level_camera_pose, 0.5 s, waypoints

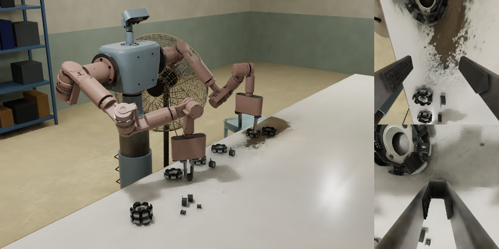R 7 821 1597, 0 100 0, 95 0 31, 20. L 324 768 2047, 0 100 0, 80 0 -60, 82. Camera 851, 0 34 94, 100 0 0
R502705649500600500595500531020 L581692762500600500580500440082

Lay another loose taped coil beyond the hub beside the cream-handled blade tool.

R501702649500600500595500531034
